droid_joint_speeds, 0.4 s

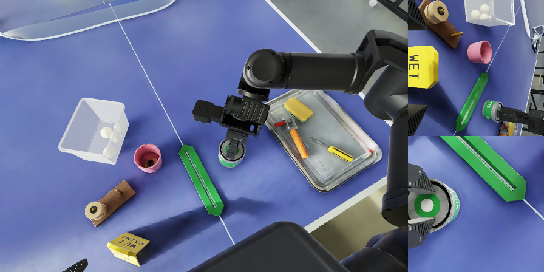R joints -87 -54 91 -107 -136 77 -49, 357 -208 71, 0 1 -100, 72 -70 -1, 39. L joints -19 126 -93 -146 41 -33 7, 209 223 137, 58 -59 -55, -71 -70 0, 105. Camera 145 5 756, 39 -20 -90, -45 -89 0

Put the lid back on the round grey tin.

[-0.27, -0.02, 0.10, -0.01, -0.39, 0.06, -0.21, 0.65, 0.00, 0.00, 0.00, 0.00, 0.00, 0.00, 0.00, 0.03]
